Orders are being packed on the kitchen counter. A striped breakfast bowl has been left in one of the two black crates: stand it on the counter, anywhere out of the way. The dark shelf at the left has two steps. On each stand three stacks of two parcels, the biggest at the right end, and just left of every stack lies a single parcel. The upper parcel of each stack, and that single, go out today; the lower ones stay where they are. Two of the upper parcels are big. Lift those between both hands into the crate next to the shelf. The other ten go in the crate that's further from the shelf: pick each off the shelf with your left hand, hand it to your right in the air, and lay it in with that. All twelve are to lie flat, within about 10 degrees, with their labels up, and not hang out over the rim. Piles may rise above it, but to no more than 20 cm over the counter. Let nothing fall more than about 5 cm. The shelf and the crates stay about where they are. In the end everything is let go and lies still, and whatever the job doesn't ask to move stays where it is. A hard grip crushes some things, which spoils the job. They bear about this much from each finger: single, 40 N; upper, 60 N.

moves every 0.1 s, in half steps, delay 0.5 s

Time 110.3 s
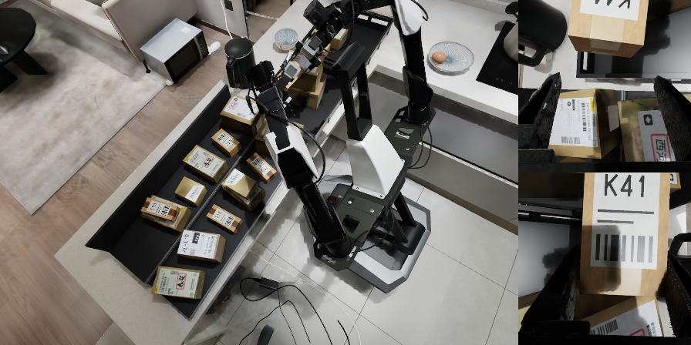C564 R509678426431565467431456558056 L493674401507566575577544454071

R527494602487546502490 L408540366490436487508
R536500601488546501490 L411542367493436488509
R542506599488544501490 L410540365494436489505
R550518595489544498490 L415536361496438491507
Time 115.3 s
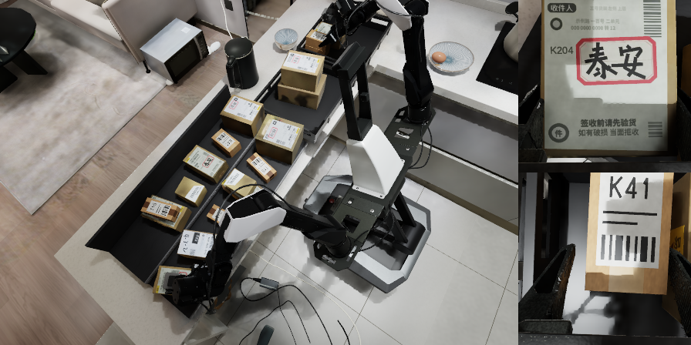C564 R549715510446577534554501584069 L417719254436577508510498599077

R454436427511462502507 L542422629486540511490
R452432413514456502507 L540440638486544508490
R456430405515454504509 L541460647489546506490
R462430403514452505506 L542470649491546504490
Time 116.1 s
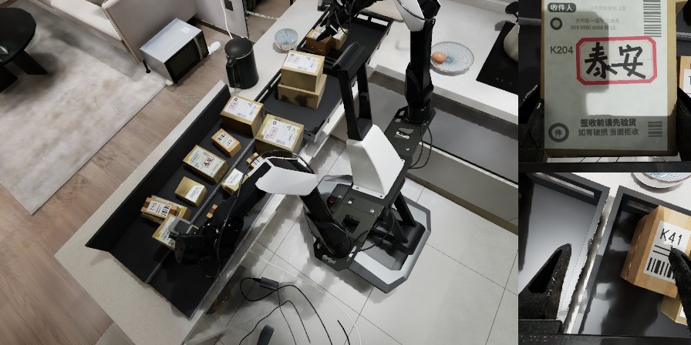C564 R539693492437574521522491597078 L429689287435572525550516585077

R460452397512452506510 L574478640496556505490
R455460398512452506507 L575476639499558506490
R461468402512452506500 L577472638499560506490
R463476402512452506500 L580470638502562506490
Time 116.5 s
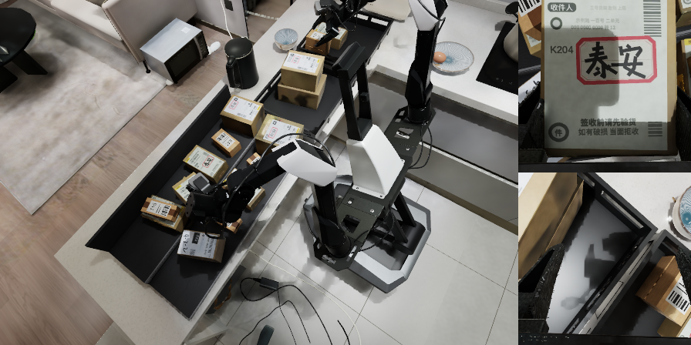C564 R532682473431572506489481598090 L439687315446574540575521563077

R469476403512454506500 L580466638506562508490
R472476401512454506500 L580466638507560510490
R476478405512456509500 L580468635508558511490
R477482410510460507500 L584470634510558510490
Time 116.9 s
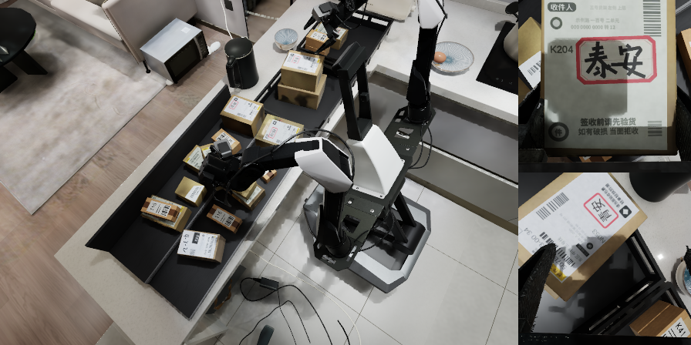C564 R526673456428569492462471588100 L452686337461575553591523535077

R478490421508470504500 L589472631510558513490
R477494430506478505500 L592474628511556514490
R481504449504486502500 L595480621511552514490
R484506462500492500500 L595482616509548516490
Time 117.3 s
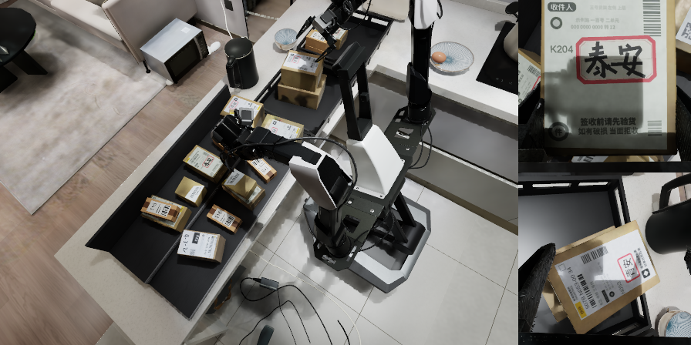C564 R521667437430567476439460568100 L466681363480573565596529497077

R489506483 L585486599508534511490
R494504492 L574488584508524507490
L552486558506514505490
L537486542505506504490
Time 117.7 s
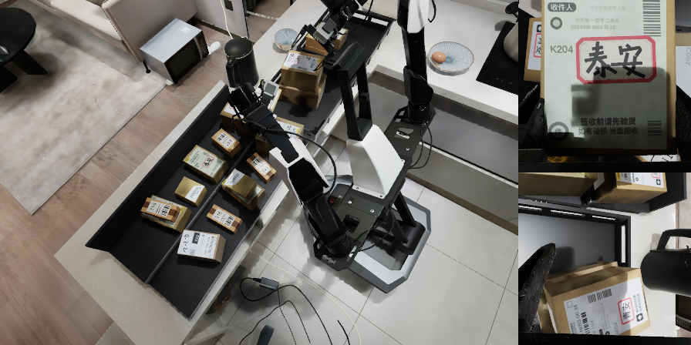C564 R517664423432565467429453553100 L482678388500570572585538463077

L517488519
L506486508
L498486501
L498488501
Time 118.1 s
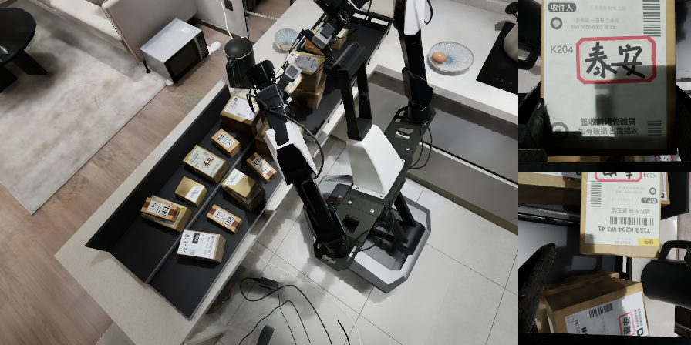C564 R516664420433565465428453551100 L498678406510568572572545447077

L498488501
L498488501
L498490501
L500494500
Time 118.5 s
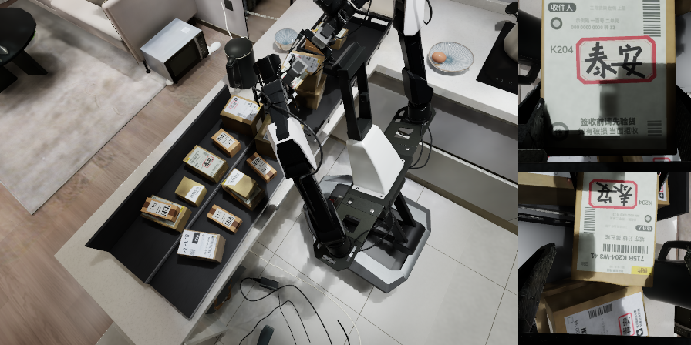C564 R516664420433565465428453551100 L501677410511568573570546446077

L500496500
hold
hold
hold
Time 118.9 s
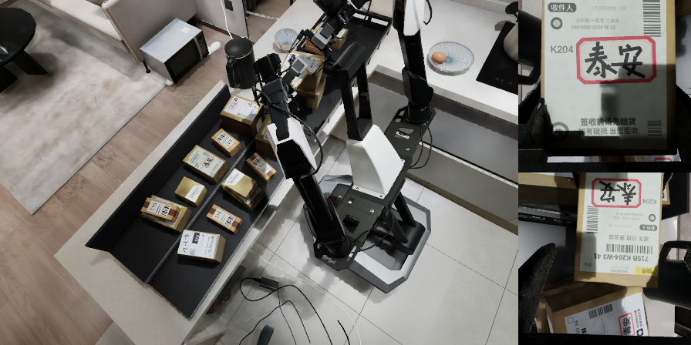C564 R516664420433565465428453551100 L501677410511567573570547446077

hold
R488514497
R476528495
R466546495
R463560498500500500500
R471552502500500500490
R485542506502500499490
R492520506500500500460
R498506504500500500460
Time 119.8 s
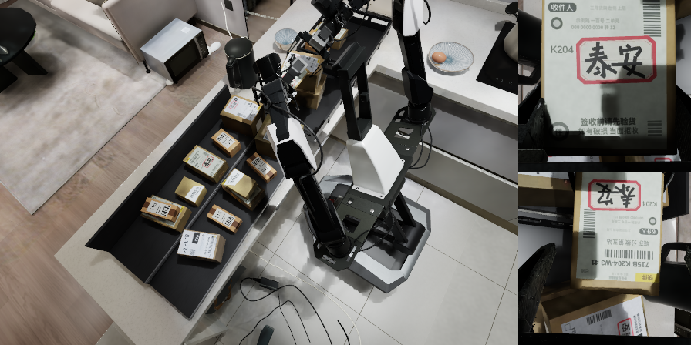C564 R512668419432565465429453552100 L501676410511567573570547447077

R498500501500500500460
R500500503501500502460
R500500503501500502460
R501498502500500500460
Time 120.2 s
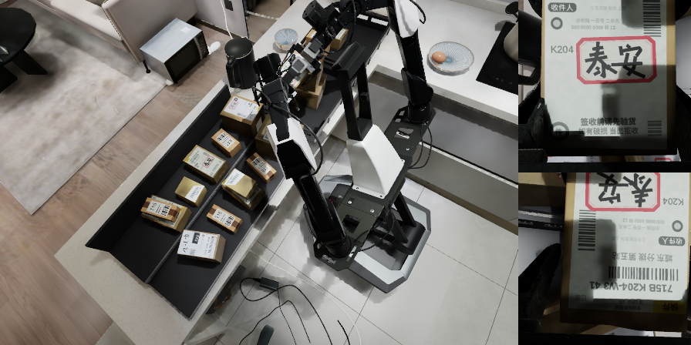C564 R508676419432565466428453552080 L501676410511567573570547447077

hold
L500500500500500500516
L500500500500500500516
L500500500500500500513
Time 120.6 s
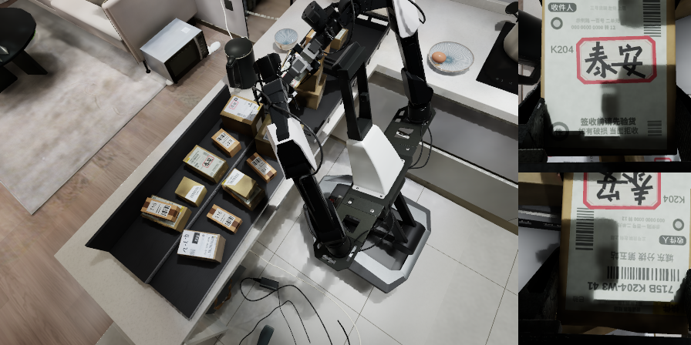C564 R508676419432565466428453551077 L501676410511567573570547447077

L502506499
L502506499
L502506499
L502506499
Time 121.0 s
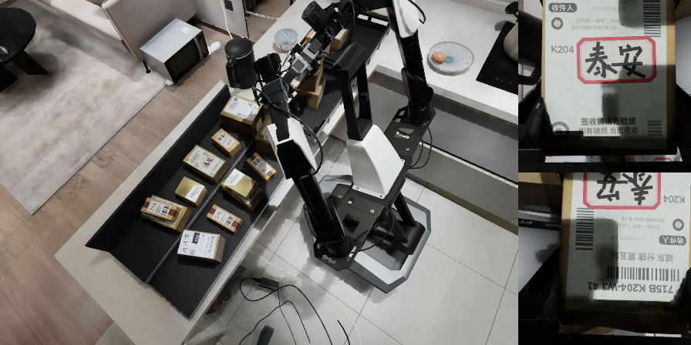C564 R508676419432565466428453552076 L501676410511567574570547447084

R511496522498504501490 L488500481499498498500
R525490543496508501490 L478498464498496497500
R550466583491528502490 L457496437496482491500
R567446608485544504490 L444500420495470486500
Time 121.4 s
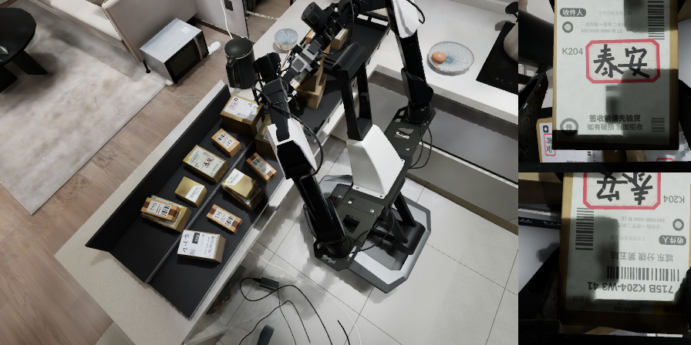C564 R508677419433566466428453551076 L501675410510566574570548448092

R580432618482556509490 L442510411495460481500
R585432616483562511490 L445520411494452479500
R591450607482562509490 L451530409494450479500
R593468600483562508490 L455532408497448480500
R597504597485564504490 L459532400498448481505
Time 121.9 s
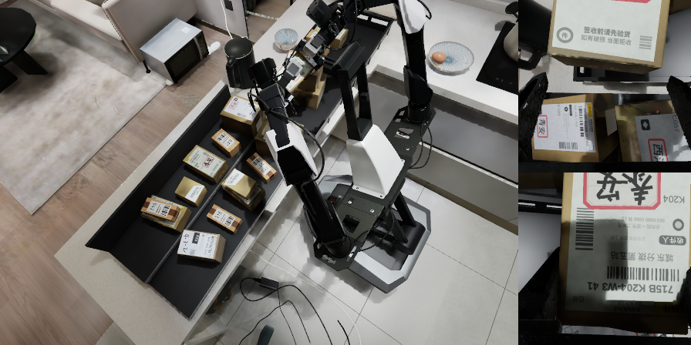C564 R515676431431566471435460565076 L494675400507567573579541454092

R598528596486562501490 L461530396499448483505
R602556591488558497490 L461530392499446486505
R601574587491556494490 L461530392500446487500
R605586576491552492490 L461528396502444489500
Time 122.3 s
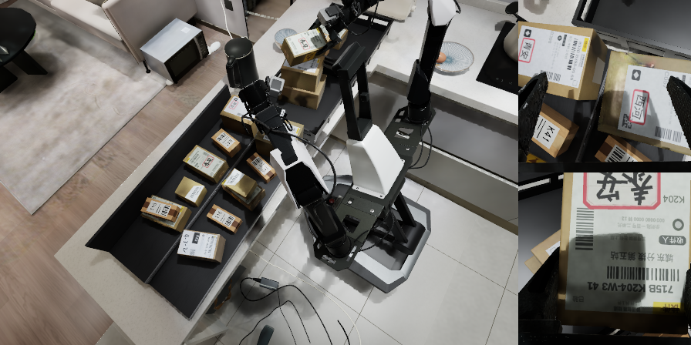C564 R531669453422562494470471591076 L484679383492569572595526485092

R606590570490548490490 L460528397500442490500
R608590566488546494490 L465526404498444491500
R610590562486546495490 L464526407498444491500
R596582563486544495490 L471524416501448492500
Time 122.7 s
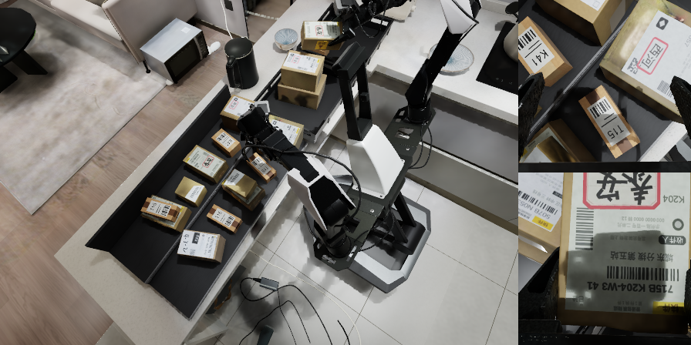C564 R549680470426565518508483598076 L477685363476570567597513521098

R576574563483538498490 L474526419500448493500
R540572560484526499490 L482528433501458494500
R517576555487518500490 L486528445502466496500
R503564533492508499490 L494530462500476497500
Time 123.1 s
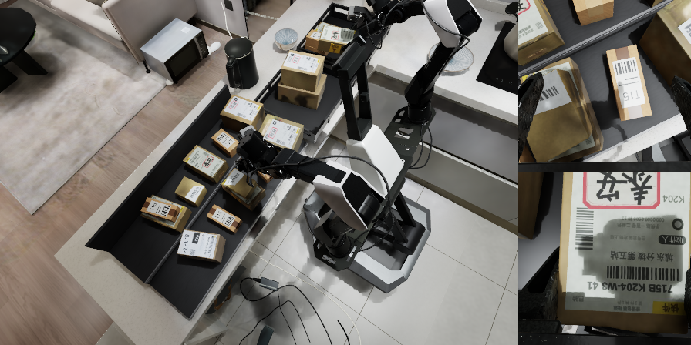C564 R570699482437571532537491593076 L470690345457572554582506557098

R500554513494502499490 L497532477499486498500
R500530503 L500520490
R500512503 L502510496
hold
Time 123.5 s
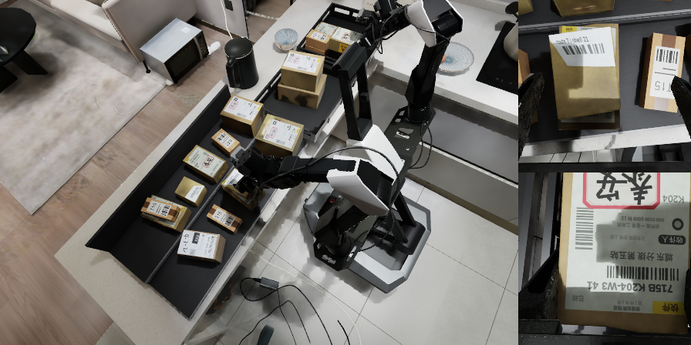C564 R579711493443573537554499584076 L465695332446574540561501579098

R498498504
R498498504
R498498504
hold
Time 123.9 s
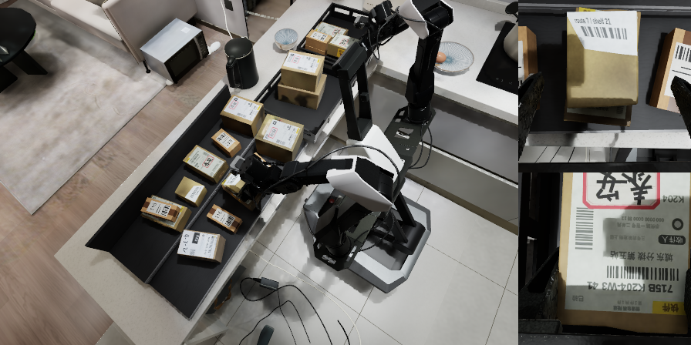C564 R579718494444575535554501584076 L465698329444574538556500583098

hold
hold
R498524501 L499518498
R498550501 L498536497
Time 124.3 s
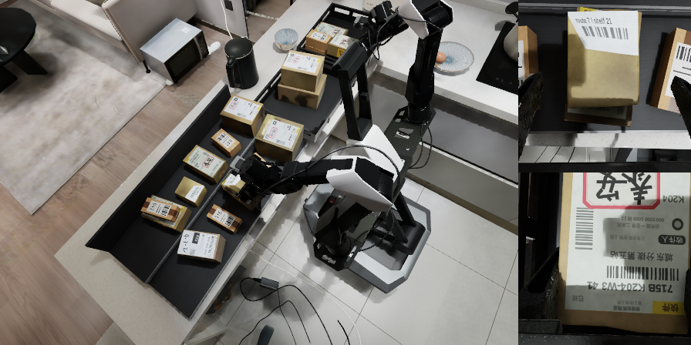C564 R579719494444575535554501584076 L465698329444574537556501583098

R500562497 L500554497502498499500
R504566492 L502566496
R504540495 L506558498498500497483
R504520495 L506544498498500497483
R503508498499500498515 L502520503502502499460
R503504498500500500515 L501508502500500497460
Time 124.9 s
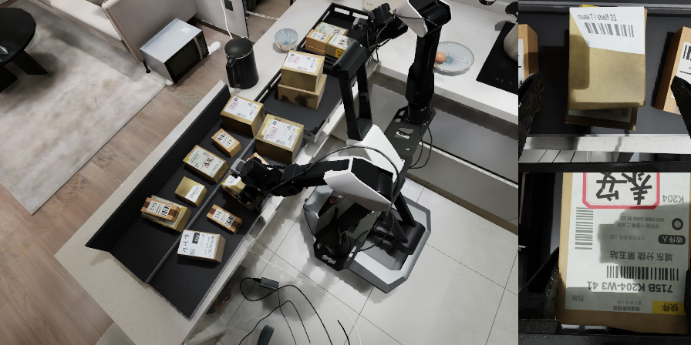C564 R578722496443573538554499584076 L464702328443573537555501583098

R502504496500500500512 L501502502500500500460
R504508495 L500502500500500500460
R503504498 L501502502499500498460
L501502502499500498460
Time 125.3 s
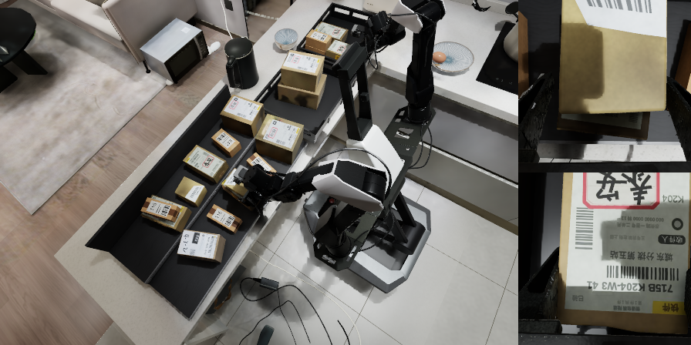C564 R578728496443573537554500584078 L465712328443574537555501584069

hold
R500484500 L503462500
R498466501 L502420503500502500490
R498440504 L499426516501510504490
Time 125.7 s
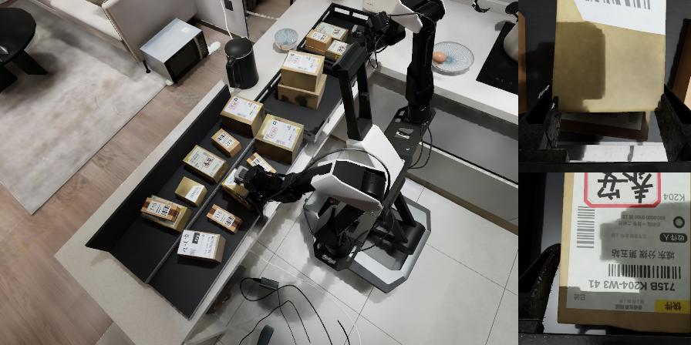C564 R578728495443573537554500584090 L465712328443573536555501584062

R496420505 L495450526500516510490
R487424500506494501500 L507470545498530507490
R477434493507488500500 L516468564498542507490
R449438469510472500500 L519460578500550510490
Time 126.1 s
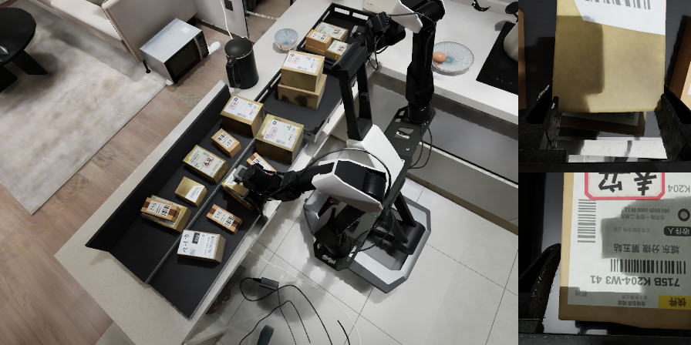C564 R579728494444575535555502584090 L466708328447577535555499584062

R423434448514458499500 L525460586500554513490
R408426425516446501500 L529460591500554513490
R405420411517440502500 L534460595501556512490
R412416404515440504500 L537460598501556512490
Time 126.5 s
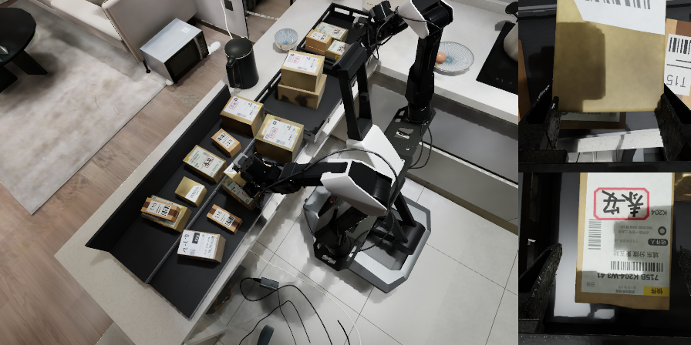C564 R578716494444575534552500585090 L467699336450574545570504572062

R418414399514440505500 L538460599502554513490
R418414399512440506500 L540460605502554513490
R418416399512442506500 L541462607501554514490
R412420404513442508500 L543462606501554517490
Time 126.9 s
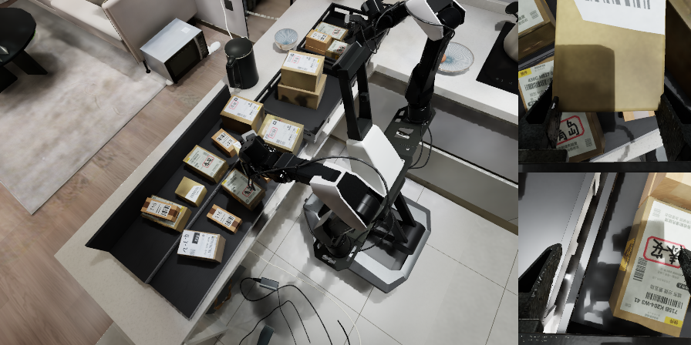C564 R562705481436574520520491598090 L473693353464572560591511541062

R407428405512440506500 L542462601502554519490
R409434406515440506500 L540462595506552521490
R412438404517440509500 L539464591507550522490
R421444399517444512500 L544468587506546521490
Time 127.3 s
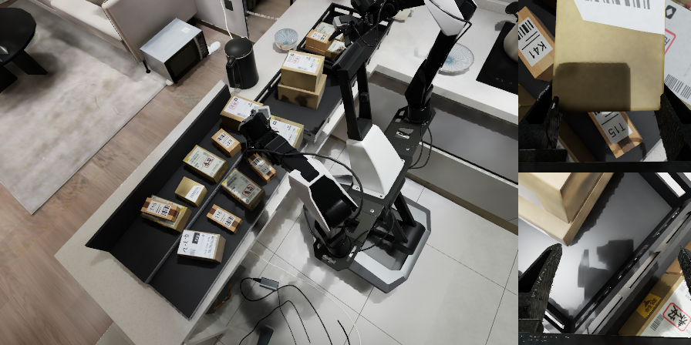C564 R547688462430572500481481596090 L480686372482570569598521504062

R427450394517448512500 L548470587507544520490
R441464402513458510500 L549476578506534515490
R447478410510468510500 L545482569506522511490
R462494433506480505500 L536486551505514506490
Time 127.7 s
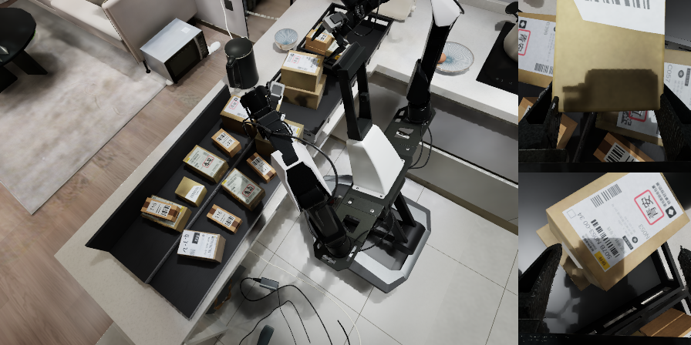C564 R531673444430569481446467578090 L488680390498568573588535469062

R471502449501488502500 L528490537505506504490
R485506474 L513492518
R494504489 L505490506
L497488502
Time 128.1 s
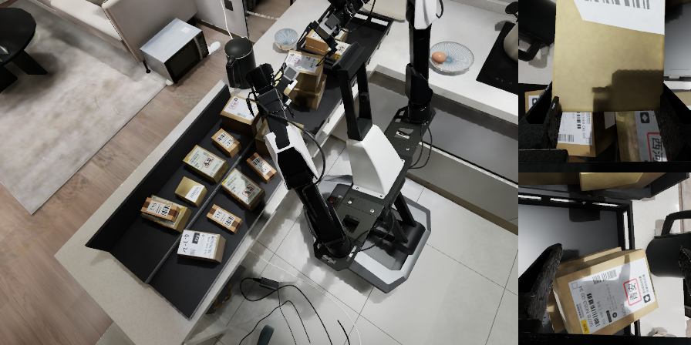C564 R519664426431566469431454555090 L497677405509567574574545450062

L497488502
L498490501
L498490501
L498492501
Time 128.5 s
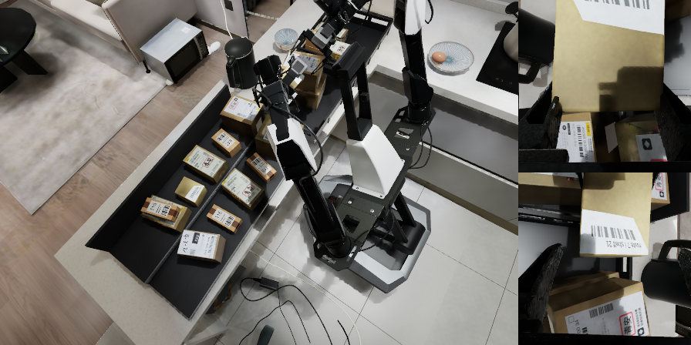C564 R516665420433565465428453552090 L501677410511567573572546448062

L500494500
hold
hold
hold
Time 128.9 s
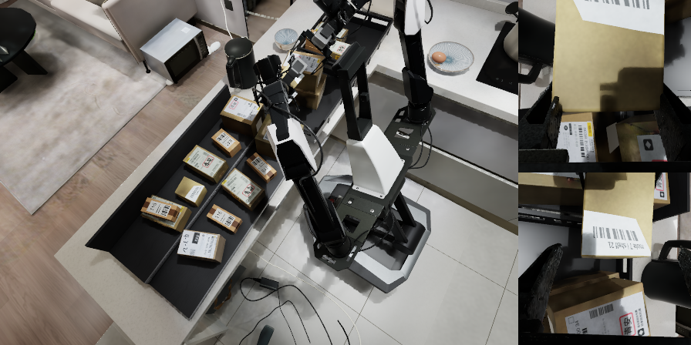C564 R516665420433565465428453552090 L501677410510566574572546448062

hold
hold
hold
R488514497
R474526492
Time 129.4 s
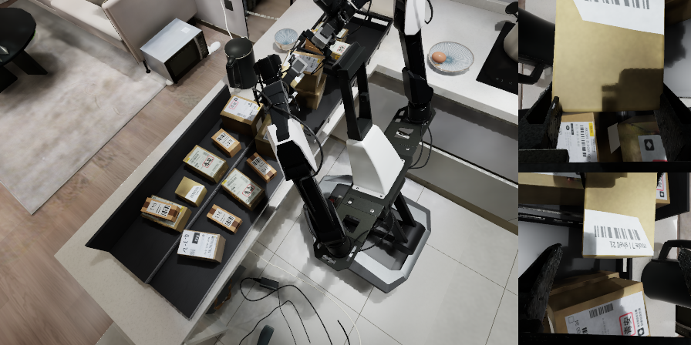C564 R516664420433565465428453551090 L501676410510566575572547449061

R465544494
R464558495
R471554502499502496488
R481540505499502498488
R489522506499502498460
R498508504499500498460
R500502503498500501460
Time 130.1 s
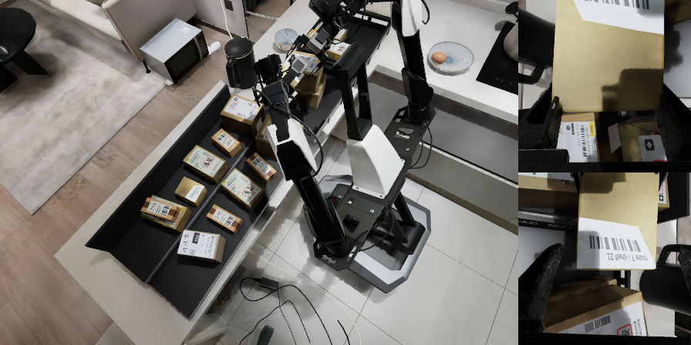C564 R510670419432565465429452551090 L501676410510566575572547449061

R500500503498500501460
R500500503500500500460
R500500503500502500460
L498500501500500500517
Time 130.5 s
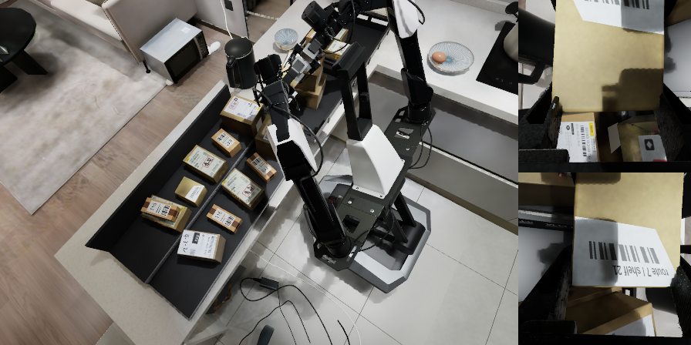C564 R508676419433566466428453552064 L501676410510566575572547449061

L498500501500500500517
L497500500500500500513
L500506497
L502506499
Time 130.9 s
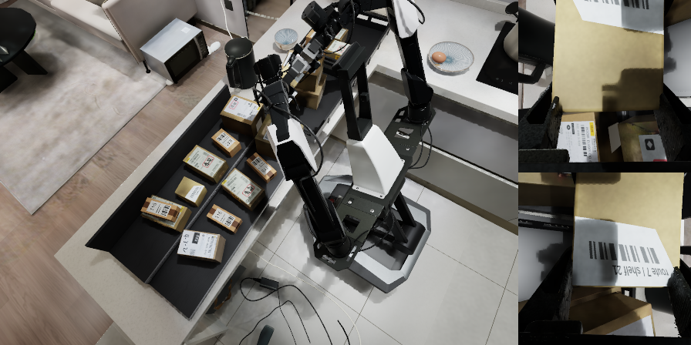C564 R508676419433565465428453551062 L501676410510566575572547449061

hold
hold
R509500521497502500490 L487500482497498500500
R518500544496506498490 L472496466498496497500
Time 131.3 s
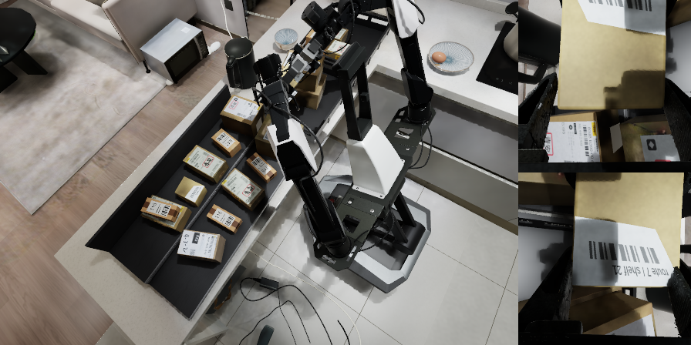C564 R508676419433566466428454552062 L501675410509565575572548449076

R529496591493522498490 L438502442497480492500
R535490619488534497490 L412510427496464488500
R542488641485546496490 L396520423495452484500
R544486647482554496490 L394528423494446482500
R552490648482556496490 L396536423495444484500
